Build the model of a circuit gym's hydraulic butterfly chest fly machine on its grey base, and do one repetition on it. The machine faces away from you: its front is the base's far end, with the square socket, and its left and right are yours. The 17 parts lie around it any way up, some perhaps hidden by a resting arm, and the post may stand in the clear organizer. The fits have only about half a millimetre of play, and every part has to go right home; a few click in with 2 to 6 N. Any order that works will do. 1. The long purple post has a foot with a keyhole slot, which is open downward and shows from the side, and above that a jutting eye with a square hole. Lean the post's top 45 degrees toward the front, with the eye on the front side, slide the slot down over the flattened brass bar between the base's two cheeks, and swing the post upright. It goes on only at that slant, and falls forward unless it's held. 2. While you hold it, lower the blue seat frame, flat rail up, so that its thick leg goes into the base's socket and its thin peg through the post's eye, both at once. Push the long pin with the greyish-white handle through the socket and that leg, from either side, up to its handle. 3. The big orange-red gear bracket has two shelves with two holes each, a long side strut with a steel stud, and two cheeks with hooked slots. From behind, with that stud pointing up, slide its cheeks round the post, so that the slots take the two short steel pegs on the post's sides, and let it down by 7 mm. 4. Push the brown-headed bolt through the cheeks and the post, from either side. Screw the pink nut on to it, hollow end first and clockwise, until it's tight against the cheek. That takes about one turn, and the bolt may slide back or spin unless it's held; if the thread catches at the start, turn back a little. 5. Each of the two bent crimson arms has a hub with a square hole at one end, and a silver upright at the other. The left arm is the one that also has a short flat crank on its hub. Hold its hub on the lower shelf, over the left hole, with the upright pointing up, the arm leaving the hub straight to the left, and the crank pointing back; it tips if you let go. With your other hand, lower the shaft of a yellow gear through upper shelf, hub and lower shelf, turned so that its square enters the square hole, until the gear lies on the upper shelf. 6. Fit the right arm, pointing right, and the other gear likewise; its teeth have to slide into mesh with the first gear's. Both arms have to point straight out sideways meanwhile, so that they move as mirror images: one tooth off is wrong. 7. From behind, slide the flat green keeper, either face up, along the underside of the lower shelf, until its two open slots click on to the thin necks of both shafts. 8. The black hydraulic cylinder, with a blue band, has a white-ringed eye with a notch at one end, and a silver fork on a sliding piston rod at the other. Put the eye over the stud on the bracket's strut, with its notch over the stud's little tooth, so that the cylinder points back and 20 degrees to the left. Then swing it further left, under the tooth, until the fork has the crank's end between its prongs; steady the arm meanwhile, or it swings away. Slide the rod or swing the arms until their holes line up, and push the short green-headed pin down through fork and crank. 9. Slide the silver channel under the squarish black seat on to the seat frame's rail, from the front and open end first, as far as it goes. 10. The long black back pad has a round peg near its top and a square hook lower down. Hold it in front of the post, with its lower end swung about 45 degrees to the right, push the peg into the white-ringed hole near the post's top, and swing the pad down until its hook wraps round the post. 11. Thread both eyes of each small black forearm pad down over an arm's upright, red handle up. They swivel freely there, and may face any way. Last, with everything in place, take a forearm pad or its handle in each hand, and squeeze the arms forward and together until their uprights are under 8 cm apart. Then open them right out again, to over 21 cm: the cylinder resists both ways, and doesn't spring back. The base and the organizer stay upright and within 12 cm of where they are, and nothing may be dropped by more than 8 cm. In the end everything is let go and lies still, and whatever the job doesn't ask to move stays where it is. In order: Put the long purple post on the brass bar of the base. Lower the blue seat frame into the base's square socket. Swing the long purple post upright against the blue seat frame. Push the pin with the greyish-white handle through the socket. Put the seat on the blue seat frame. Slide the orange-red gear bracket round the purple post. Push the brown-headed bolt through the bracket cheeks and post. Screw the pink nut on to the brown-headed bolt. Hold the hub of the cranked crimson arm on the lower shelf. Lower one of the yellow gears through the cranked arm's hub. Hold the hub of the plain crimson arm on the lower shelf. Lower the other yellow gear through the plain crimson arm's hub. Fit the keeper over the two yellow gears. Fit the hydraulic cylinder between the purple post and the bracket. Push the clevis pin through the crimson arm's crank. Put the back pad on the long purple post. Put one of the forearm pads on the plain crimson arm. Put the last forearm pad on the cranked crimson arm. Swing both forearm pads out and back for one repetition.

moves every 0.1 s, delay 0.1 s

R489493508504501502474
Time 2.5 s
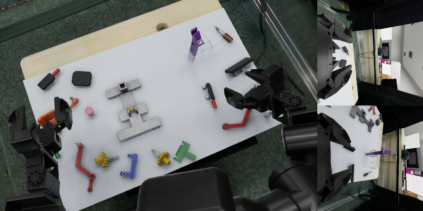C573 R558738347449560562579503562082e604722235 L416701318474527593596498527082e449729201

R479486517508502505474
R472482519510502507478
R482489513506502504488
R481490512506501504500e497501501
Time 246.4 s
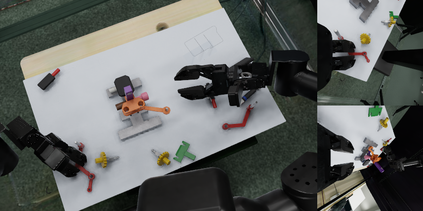C573 R511737340407536498471429565037e627674296 L435759274542586471442501418012e394670219

L500500500500500500489
L500500500500500500488
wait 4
R499497494494502496516
R499494489487504493516
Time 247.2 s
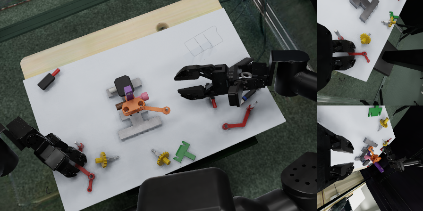C573 R512738339407537498471431566039e627673296 L435759273542586472442501418012e394670219

R497490485486505492512
R497491484486505492505
R496491481486505492500
R496491482487506491500
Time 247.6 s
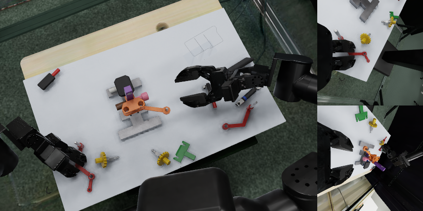C573 R512735334412548496470451582053e631667293 L435759273542586472443501418012e394669219

R496491481488506492500
R496491480488506492500
R496494479488507491500
R496493479488507491500
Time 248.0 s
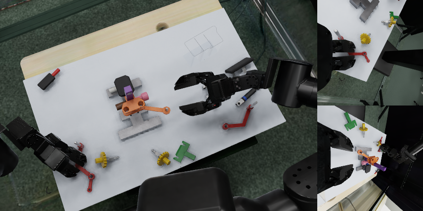C573 R511734326419559494474473593053e633663291 L435759273542586472443501418012e394669219

R496494479489508491500
R496495480490508491500
R495495478489508491500
R496496479490509491500
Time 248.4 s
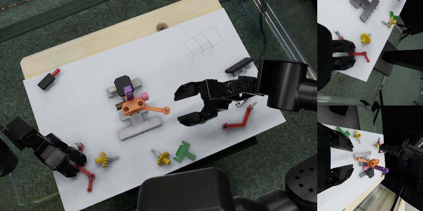C573 R510733316428569492485495599053e632662293 L435759273542586472443501418012e394669219

R496496480491509491500
R497498480491509491500
R497499482492509491500
R497500482492510491500
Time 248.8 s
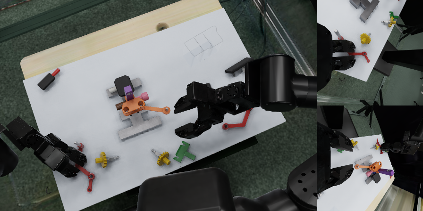C573 R509733306437577490500513599053e627664299 L435759273542586472443501418012e394670219

R497501483492511490500
R498502484492511490500
R498504485493511490500
R498506484493512490500
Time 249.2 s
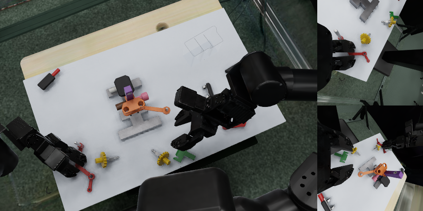C573 R509734297447584489519524595053e619667306 L435759273542586472443501418012e394670219

R497507483492512490500
R498508483492512490500
R498509484493513490500
R499509485494512490500
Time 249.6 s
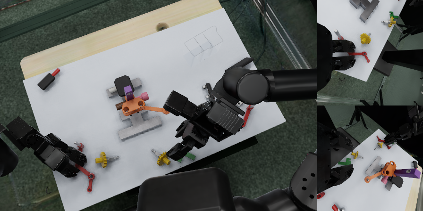C573 R508736290458590488540530586053e612671311 L435759273542586472443501418012e394670219

R499505490497506494500
R499505492498506495500
R499506491497508494500
R499506489496507494500
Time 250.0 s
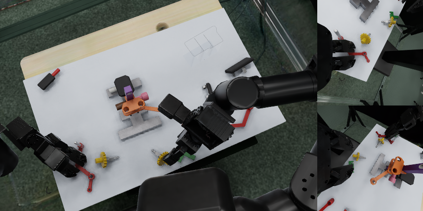C573 R508739286465593488553530580053e608673312 L435759273542586472443501418012e394670219

R500504494498504497500
R500503496499504497500
R500504496499505496500
R499504494498504497500
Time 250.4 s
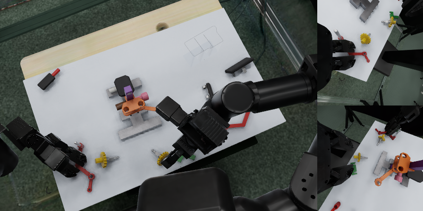C573 R508741283471595487562529573053e605675313 L435759273542586472443501418012e394670219

R500504494498504497500
R500504495499504496500
R500503496499503497500
R500502497
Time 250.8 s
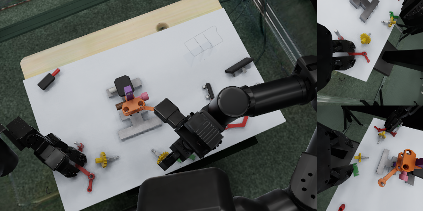C573 R508742281475596487568527568053e603677314 L435759273542586472443501418012e394670219

hold
Re498495502
Re498495503
hold
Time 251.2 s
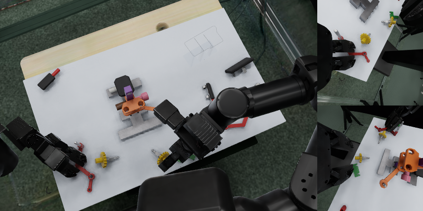C573 R508743280476596486569527567053e603676314 L435759273542586472443501418012e394670219

hold
hold
R499501503500493501500
R499502505500486502500
R500502507501483502500
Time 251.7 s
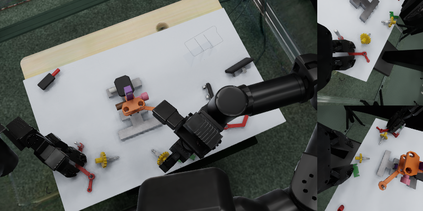C573 R508743280475596484563528572053e602675315 L435759273542586472443501418012e394670219

R500501505502483502500
R499500503502482503500
R499500503501482503500
R499500504501483503500
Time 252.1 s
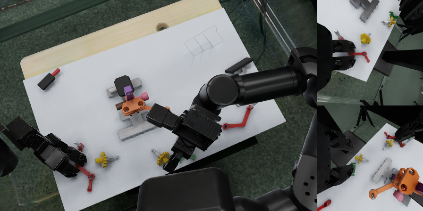C573 R508743281477595479540529587053e597674317 L435759273542586472443501418012e394670219

R499500504501483504500
R499500503501482505500
R499500504501482505500
R499499502501483504500
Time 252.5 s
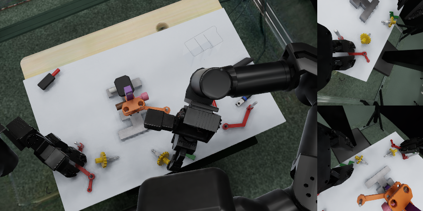C573 R508744282477594474514530595053e593674319 L435759273542586472443501418012e394670219

R499499502501483505500e490499503
R498499501500482505500e493500502
R500498502501482505500
R499498500500483506500
